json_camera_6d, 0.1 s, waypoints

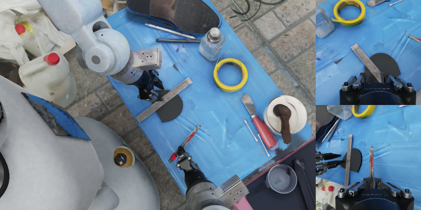R 63 119 912, -18 -41 90, 53 73 43, 11. L 11 -31 974, 40 27 88, -4 96 -28, 33. Camera 972, 0 -25 -97
{"right": {"position": [0.063, 0.119, 0.912], "rotation": [0.830, -0.551, -0.087, 0.529, 0.730, 0.433], "gripper": 0.011}, "left": {"position": [0.011, -0.031, 0.974], "rotation": [0.917, -0.080, -0.392, -0.036, 0.959, -0.282], "gripper": 0.033}}

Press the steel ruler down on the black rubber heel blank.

{"right": {"position": [0.082, 0.127, 0.916], "rotation": [0.705, -0.687, -0.178, 0.703, 0.641, 0.308], "gripper": 0.000}, "left": {"position": [0.014, -0.026, 0.969], "rotation": [0.911, -0.235, -0.339, 0.141, 0.949, -0.282], "gripper": 0.039}}
